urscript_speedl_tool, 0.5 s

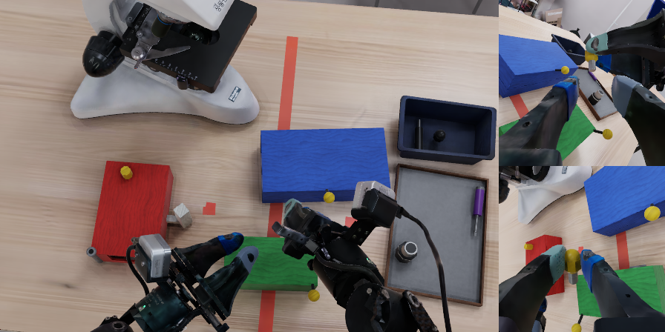R 61 735 217, -37 57 73, 74 66 -14, 15. L -6 737 171, 77 -5 64, 49 -59 -64, 28. Camera 890, 0 94 35, 100 0 0

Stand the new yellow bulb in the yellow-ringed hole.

speedl(in_tool([-0.015, -0.029, -0.002, 0.08, 0.05, 0.04]), a=5) # right
rq_move(255) # right
speedl(in_tool([-0.001, 0.001, 0.000, 0.00, 0.00, 0.00]), a=5) # left
rq_move(182) # left
